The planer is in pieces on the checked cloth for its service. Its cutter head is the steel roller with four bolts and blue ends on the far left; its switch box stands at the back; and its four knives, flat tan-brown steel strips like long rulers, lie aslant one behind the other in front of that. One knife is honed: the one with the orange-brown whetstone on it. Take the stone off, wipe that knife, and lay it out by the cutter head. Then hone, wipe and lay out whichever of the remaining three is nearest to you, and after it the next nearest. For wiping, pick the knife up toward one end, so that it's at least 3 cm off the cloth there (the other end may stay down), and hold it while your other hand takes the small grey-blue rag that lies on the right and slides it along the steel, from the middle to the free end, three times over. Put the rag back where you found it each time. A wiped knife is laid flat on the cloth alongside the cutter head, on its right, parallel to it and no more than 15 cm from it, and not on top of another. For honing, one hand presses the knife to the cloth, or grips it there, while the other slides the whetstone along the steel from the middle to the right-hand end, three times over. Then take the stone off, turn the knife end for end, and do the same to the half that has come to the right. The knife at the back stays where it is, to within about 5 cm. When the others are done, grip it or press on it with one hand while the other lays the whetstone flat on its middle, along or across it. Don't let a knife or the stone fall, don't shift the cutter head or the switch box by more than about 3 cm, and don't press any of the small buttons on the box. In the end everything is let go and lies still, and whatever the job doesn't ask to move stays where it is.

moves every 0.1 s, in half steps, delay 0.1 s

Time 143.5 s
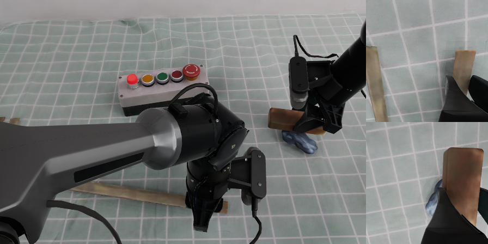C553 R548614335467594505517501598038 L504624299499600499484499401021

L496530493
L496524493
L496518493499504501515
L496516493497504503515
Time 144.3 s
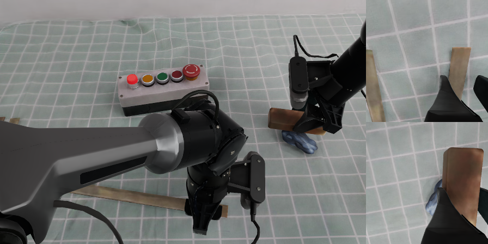C553 R548614335467594505517501598038 L504626299499600499483499401034

L500508497
L501490499
L500474500
L500456500500484500505
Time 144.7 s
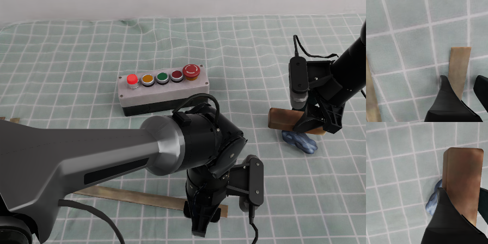C553 R548614335467594505517501598038 L504627299498600498482498402034

L503440503501468499505
L506450503501422499500
L504466501501386499500
L501480501501362499500
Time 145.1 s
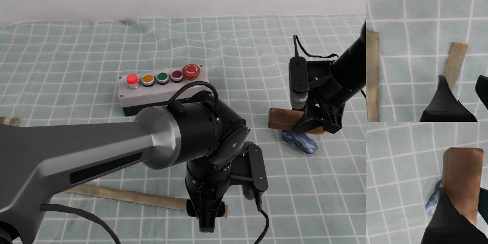C553 R548614335467594505517501598038 L504622299498600498507498400039

L503484503501354499500
L503484503501352499500
L501484501501350499500
L501484501501350499500
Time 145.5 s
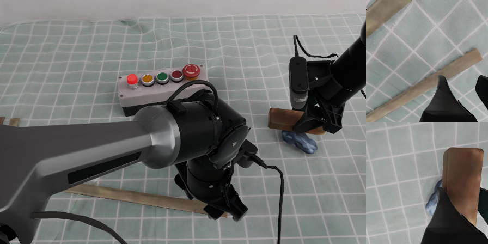C553 R548614335467594505517501598038 L504621299498600498577501436039

L501486501501352499500
L500488500501352499500
L500488500500352500500
L470488505501386499500
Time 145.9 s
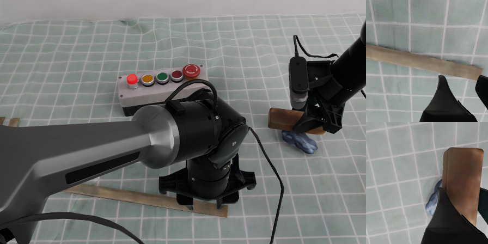C553 R548614335467594505517501598038 L504621299498600499599502514039

L441490510501422499500
L431492514501452499500
L425494520501458499500
L423494520503458497500
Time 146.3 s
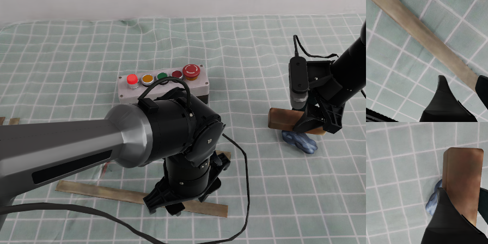C553 R548614335467594505517501598038 L495621299497600498584504554039

L427494519503462497500
L424494519503462497500
L423494520503462497500
L427494519503464497500
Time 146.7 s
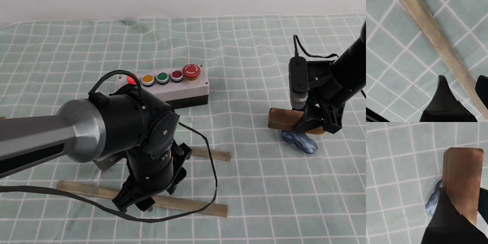C553 R548614335467594505517501598038 L482621301497600498571504570039

L425494517503462497500
L423494517503460497500
L427494516500462497500
L427496516500462497500
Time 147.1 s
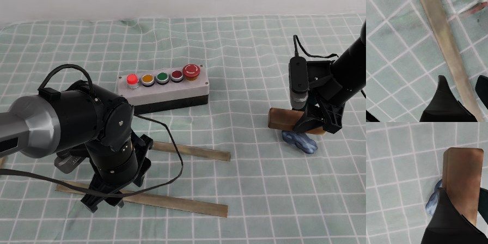C553 R548614335467594505517501598038 L469621304497600498556503583039

L427496516501462496500
L431496514503464497500
L455494509503474497500
L463494509503478497500
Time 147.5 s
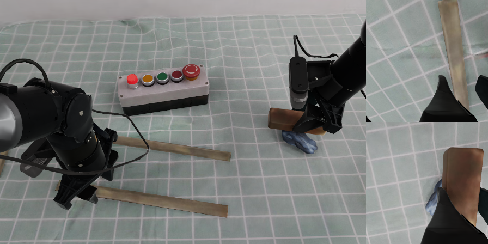C553 R548614335467594505517501598038 L457622306498600497540504592039

L466494509503480497500
L468494508503480497500
L472494506503482497500
L477494506501484499500
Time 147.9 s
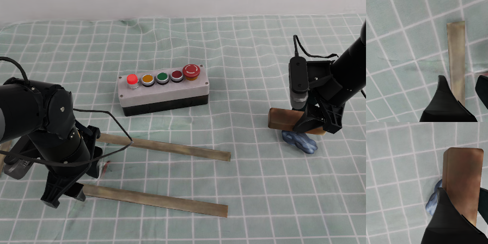C553 R548614335467594505517501598038 L451622307498600497531503595039

L480494506501486499500
L482494505501488499500
L483494506503488497500
L483494506503488497500
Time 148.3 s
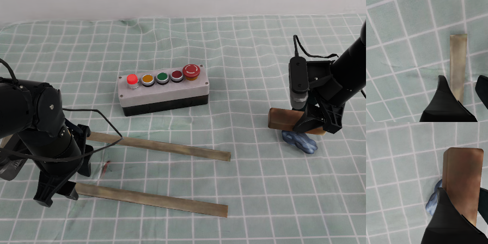C553 R548614335467594505517501598038 L447622308498600497526503597039

L487494505503490497500
L492494503501492499500
L497494503501494499500
L499494501
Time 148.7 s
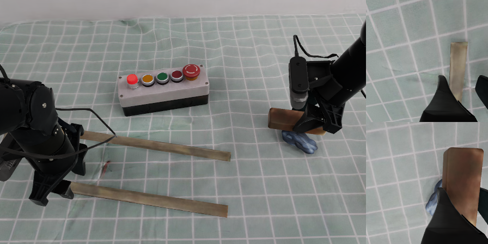C553 R548614335467594505517501598038 L446622308498600497523503597039

L500494503
L500494503
L500494503
L500494503
L500496503
hold
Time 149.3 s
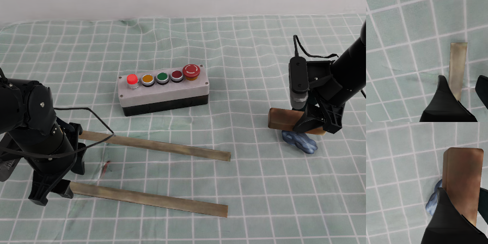C553 R548614335467594505517501598038 L445621308499600498521502598039

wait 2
R479500491 L500514503501498499500
R457500481 L497530503501496499500
R437500473 L497546500500494500500
R426498470 L496558496497492500500
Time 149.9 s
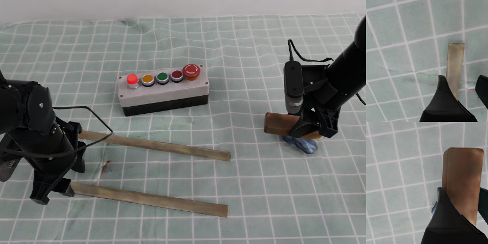C553 R544615332467594503516503599038 L445623309500600500519500598039

R424498472 L498544493494494500500
R424498472 L498526493
R426498473506502497500 L500516492
R426498473506500497500 L498512490
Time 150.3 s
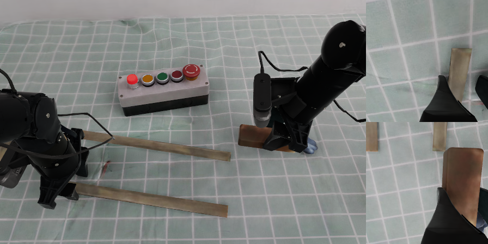C553 R531615326467594502516504599038 L445628310500600500516500599039

R426498473507500498500 L498512490496500502461
R426498473506502500500 L498512490496502502461
R426496473506502500500 L498510490496502502476
R426498476506502500500 L498510490496502502479
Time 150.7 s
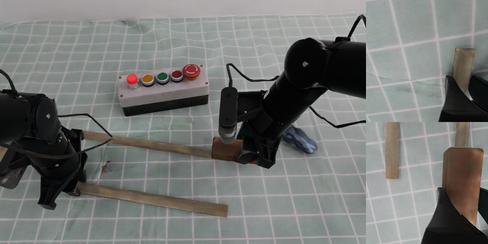C553 R519615319468595502515503599038 L445628310500600500516500599021

R424498475506502500500 L498508493496502502479
R422500478506502500500 L498508493497502500479
R420500479506502500500 L498508493
R419498481507502501500 L498508493
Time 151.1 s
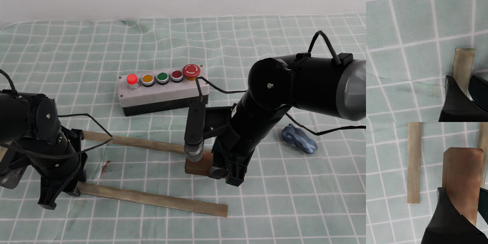C553 R507616313468595501515504599038 L445628310500600500516500599021

R419498481507502501500 L498508493
R416498481507502501500 L498508493
R416498481507500501500 L498508493
R419498481507500501500 L498508493
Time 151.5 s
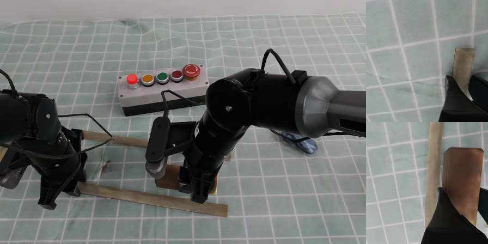C553 R494617307469595501515504599038 L445628310500600500516500599021

R442496491507502501500 L498508493
R448498497507502501500 L498508493
R450500500506502503500 L498508493
R449500498506500503500 L498508493
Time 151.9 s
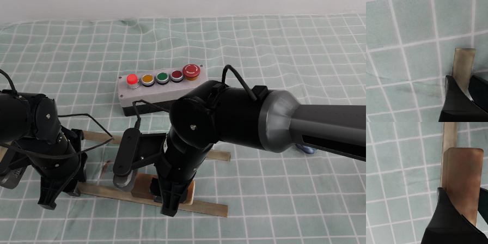C553 R485617303470595502516503599038 L445628310500600500516500599021

R459500499506500503500 L498508493
R465500505506500503500 L498508493
R468500511 L498508493
R469500512 L498508493
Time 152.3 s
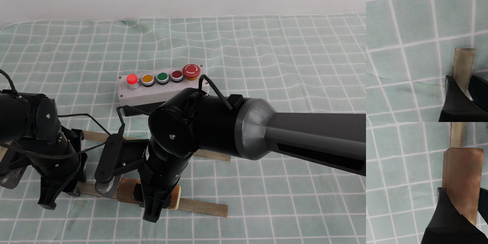C553 R479619302469595503516502599038 L445628310500600500516500599021

R473500510 L498508493
R475500509 L498508493
R478500509 L498508493
R478500509 L498508493
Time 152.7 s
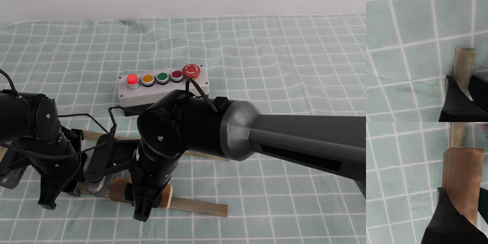C553 R476620303469595503516502599038 L445628310500600500516500599021

R482498507 L498508493
R487496507 L498508493
R492494506 L498508493
R493492507 L498508493
